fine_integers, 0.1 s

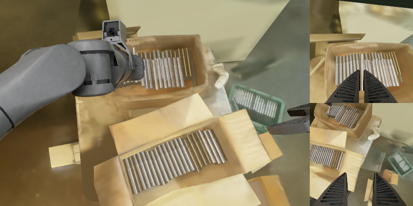R 498 -355 922, 14 28 -95, 50 -85 -17, 71. L 711 -10 843, 43 -19 -88, -9 -98 17, 10. Base. Camera 375 -15 1508, 31 -6 -95, -10 -99 3
49766,-35490,92158,-27975,-7255,-3033,7136,71104,-1023,84344,28749,-677,6688,970,0,0,0

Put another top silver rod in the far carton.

49779,-35496,92173,-27971,-7276,-3043,7179,71249,-1597,81371,28746,-751,6721,377,-1,0,-3
